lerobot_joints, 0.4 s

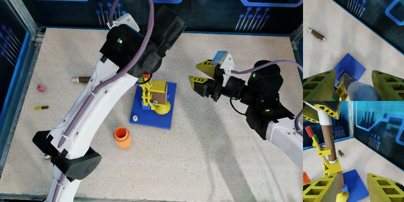R joints 15 88 55 19 -44 -11, 397 -85 252, 50 85 -17, 86 -51 0, 39. L joints -39 126 154 -90 -32 -69, 417 81 309, 64 17 -75, 52 -81 26, 51. Camera 34 34 826, 43 1 -90, 4 -100 1
{"right_j1.pos": 14.6, "right_j2.pos": 88.0, "right_j3.pos": 55.2, "right_j4.pos": 18.7, "right_j5.pos": -44.0, "right_j6.pos": -10.5, "right_grip.pos": 42, "left_j1.pos": -38.6, "left_j2.pos": 125.6, "left_j3.pos": 153.7, "left_j4.pos": -90.2, "left_j5.pos": -31.7, "left_j6.pos": -69.0, "left_grip.pos": 55}

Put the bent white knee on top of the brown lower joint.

{"right_j1.pos": 14.6, "right_j2.pos": 88.0, "right_j3.pos": 55.2, "right_j4.pos": 18.7, "right_j5.pos": -43.9, "right_j6.pos": -10.5, "right_grip.pos": 42, "left_j1.pos": -34.1, "left_j2.pos": 129.1, "left_j3.pos": 154.3, "left_j4.pos": -92.0, "left_j5.pos": -31.3, "left_j6.pos": -72.6, "left_grip.pos": 54}
